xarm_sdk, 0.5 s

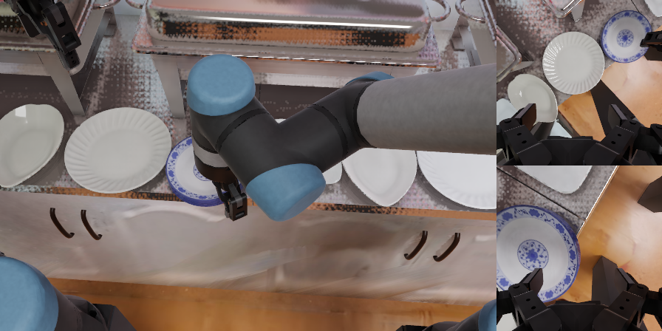R 253 75 74, 10 6 -99, -86 -50 -12, 85. L 332 304 303, 1 1 -100, -65 -76 -2, 85. Camera -118 7 714, 55 3 -83, 7 -100 1
right.set_servo_cartesian([253.2, 75.2, 74.4, -173.3, -0.1, -59.9])
right.set_gripper_position(849)
left.set_servo_cartesian([332.0, 304.1, 302.8, -179.0, -0.1, -40.3])
left.set_gripper_position(849)

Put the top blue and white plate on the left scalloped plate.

right.set_servo_cartesian([265.4, 77.3, 64.8, -173.4, -0.1, -59.9])
right.set_gripper_position(444)
left.set_servo_cartesian([331.9, 304.2, 302.6, -179.0, -0.1, -40.3])
